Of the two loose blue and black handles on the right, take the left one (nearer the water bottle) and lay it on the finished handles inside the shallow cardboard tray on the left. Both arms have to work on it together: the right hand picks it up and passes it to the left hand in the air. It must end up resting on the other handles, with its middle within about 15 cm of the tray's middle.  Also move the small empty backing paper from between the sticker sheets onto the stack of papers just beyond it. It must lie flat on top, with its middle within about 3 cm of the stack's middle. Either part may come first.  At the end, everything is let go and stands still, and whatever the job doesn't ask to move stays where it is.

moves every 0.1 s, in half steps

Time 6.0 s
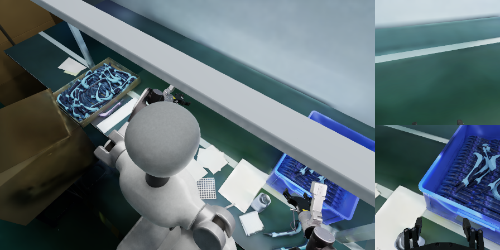C556 R614728317519559578597500476070e546728225 L499759474565560547559499420070e413741381

L510496493501504502500e500498503
L536482472505516504500e498494511
L568466440511532505500e495486521
L590458406516544508500e491478529
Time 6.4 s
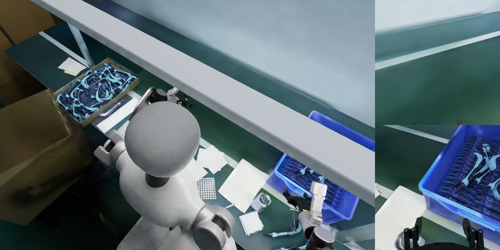C556 R614728317519559578597500476070e546728225 L507756467569559541550502413070e412740383

L598464372518556514500e489472537
L592476339518566519500e489464543
L571496317516570523500e487460544
L540518300512572528500e486456542
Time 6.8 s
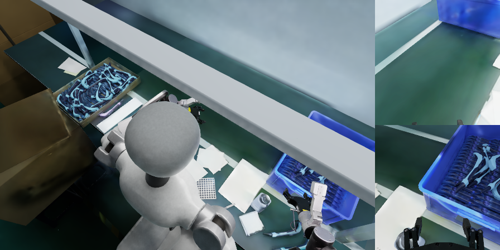C556 R614728317519559578597500476070e546728225 L526752429573567511498517401070e410732392

L502538295510572532500e482454540
L464554305509570533500e479452537
L434562321505564535500e478454531
L410560343501556536500e480456527
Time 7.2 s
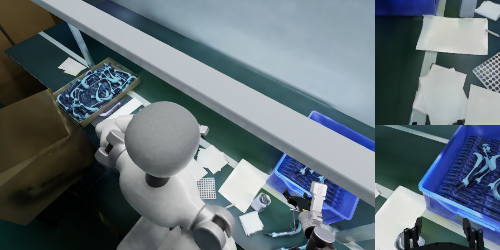C556 R614728317519559578597500476070e546728225 L517764389553583481448514415070e406723399

L400550370499546533500e481460521
L405540401498538528500e482466516
L423530430498528521500e488476511
L453516462499516513500e492484506
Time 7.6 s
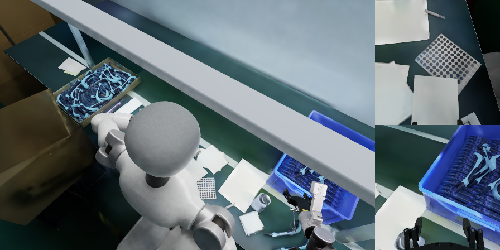C556 R614728317519559578597500476070e546728225 L500771370531590469428501431070e403717402

L481506487501506504500e497494502
L494500499
hold
hold
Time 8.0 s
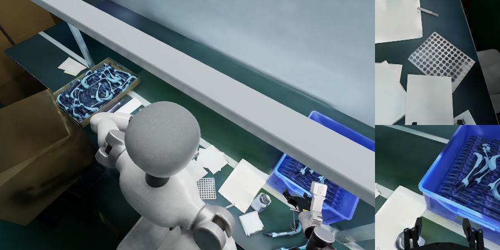C556 R614728317519559578597500476070e546728225 L499771369529590469427500432070e402717402

hold
hold
L494522482501502502480
L488542466501504502480
L488532466497504502487
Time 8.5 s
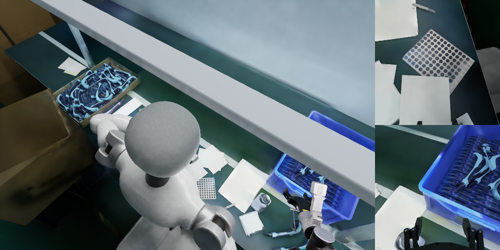C556 R614728317519559578597500476070e546728225 L497776366528591470426501433051e402718401

L490526473498502501484
L493528476500502500486e498498501
L491524474498502501491e500494503
L492520486498502501489
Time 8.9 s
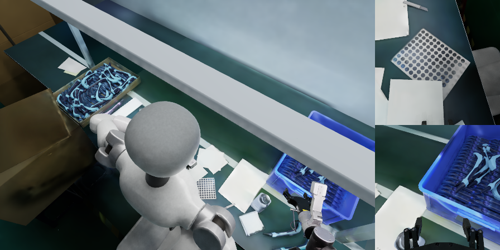C556 R614728317519559578597500476070e546728225 L496781362528591469425501434035e402718400

L494518487498502501491
L492518489498502501494
L497516492
L498516497
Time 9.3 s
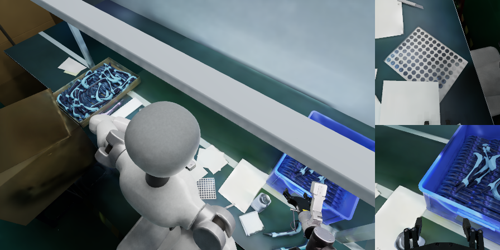C556 R614728317519559578597500476070e546728225 L495784360528591468425500434028e401719400

L499516496
L499516496
L500516497
L499512498
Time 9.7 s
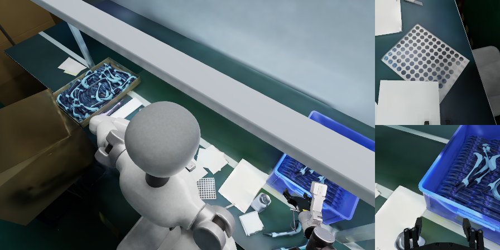C556 R614728317519559578597500476070e546728225 L495787360528591468425500434028e401720399

L499506498
hold
hold
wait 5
L502502499500500500486
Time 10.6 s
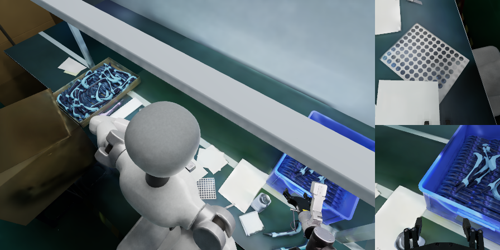C556 R614728317519559578597500476070e546728225 L495787360528591468425500434026e401720399

L502504499500500500486
L502504499500500500476
L502504499500500500483
L502502499500500500492
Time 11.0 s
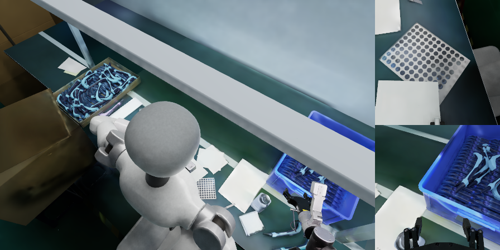C556 R614728317519559578597500476070e546728225 L496788360528591468425500434009e401720399

L500502500500500500492
L500500500500500500492
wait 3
L498482501
L498464501
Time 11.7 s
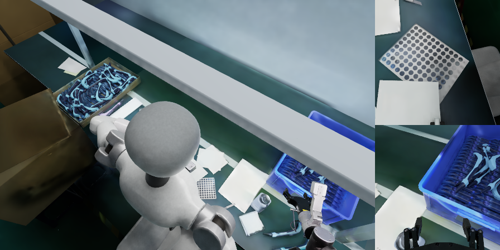C556 R614728317519559578597500476070e546728225 L495786359527591468425499434009e401720399

L503440505494500492492
L507424507488500486492
L514416520487500489492
L524410527490502490492
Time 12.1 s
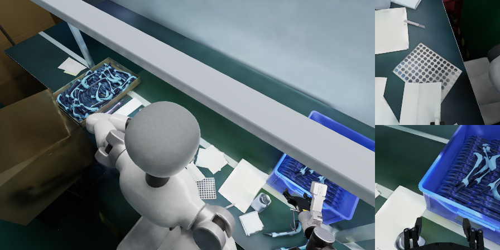C556 R614728317519559578597500476070e546728225 L497773360532586460424498435009e398716400

L539418538497500492492
L546432544
L555446542e550478536
L556456541e551470537
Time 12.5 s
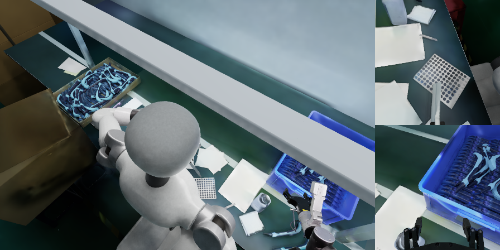C556 R614728317519559578597500476070e546728225 L506758368535584458424499435009e406712406

L538474532
L540484528
L549490531
L557494535e551478523
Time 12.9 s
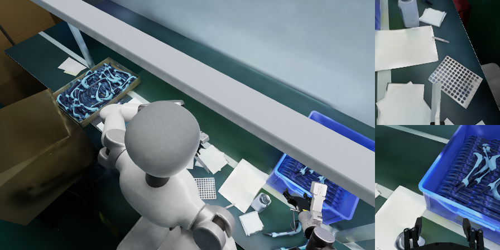C556 R614728317519559578597500476070e546728225 L515755375535584459424500435009e415710410

L554496535e548472522
L552498539
L553498533
L551498530
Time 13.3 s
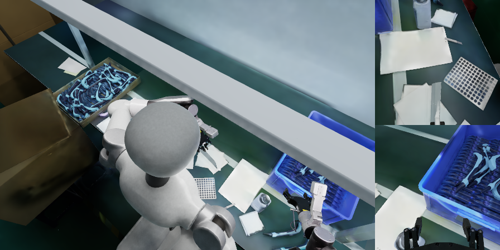C556 R614728317519559578597500476070e546728225 L526755382535584459424500435009e425706413

L549498531e545472512
L548498530e544466513
L547498535
L547498528
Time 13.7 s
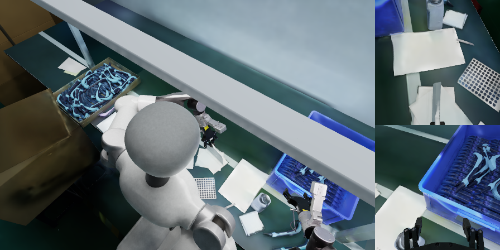C556 R614728317519559578597500476070e546728225 L536756388535584459424500435009e434702415

L544498528
L543498526e542472504
L543498526e542468504
L542500531
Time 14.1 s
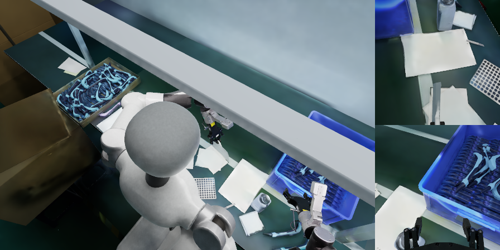C556 R614728317519559578597500476070e546728225 L544756394535584459424500435009e442699415

L543500526
L515510504
L488518484e488492504
L469526473e469496508
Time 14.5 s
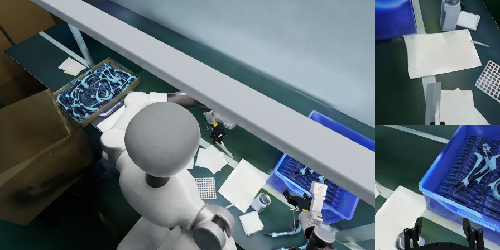C556 R614728317519559578597500476070e546728225 L546759393535584459424500435009e444698415

L459526473
L456528465
L453532462
L452538460
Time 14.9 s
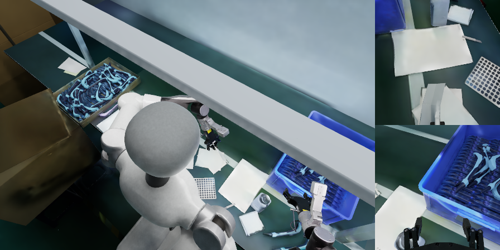C556 R614728317519559578597500476070e546728225 L539763388535584460424501435009e437700415

L451542462
L467528474
L469532478
L467540474
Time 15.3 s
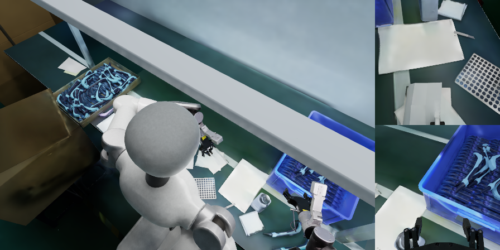C556 R614728317519559578597500476070e546728225 L531772381536584460424501435009e431704414

L471534479
L480530485
L484532487504500502492
L484528487
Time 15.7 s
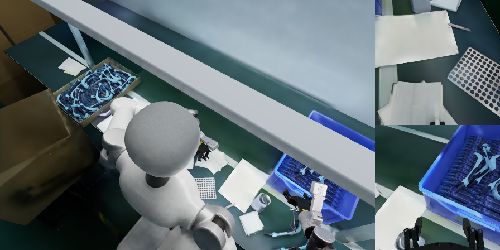C556 R614728317519559578597500476070e546728225 L527778378534585461424500435009e428706413

L491522491502500503492
L494524495502500503492
L494522495502500503492
L495518496502500503492
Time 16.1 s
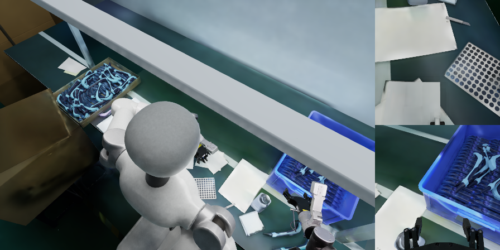C556 R614728317519559578597500476070e546728225 L525783377533587462424500435009e428708413

L497514495504500502492
L498514497
L497508495501500502492
L498510497
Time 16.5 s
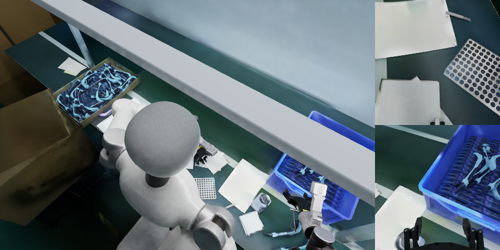C556 R614728317519559578597500476070e546728225 L525785376532588464424500435009e429708413

L498512497502500503492
L498510497
hold
hold
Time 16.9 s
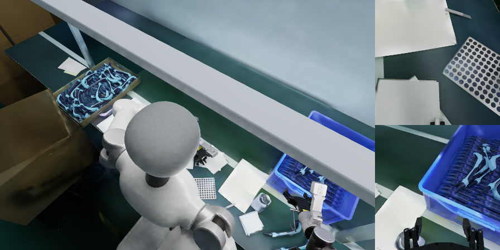C556 R614728317519559578597500476070e546728225 L524786376530588464424500435009e429709412

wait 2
L501500502500500500518
L500500500500500500518
L500498500500500500514
hold
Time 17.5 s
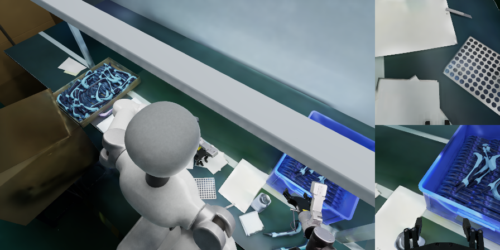C556 R614728317519559578597500476070e546728225 L524787376530588465424500435025e429708413

L500476500
L500452500
L512418499500498497500
L521396495499498496500
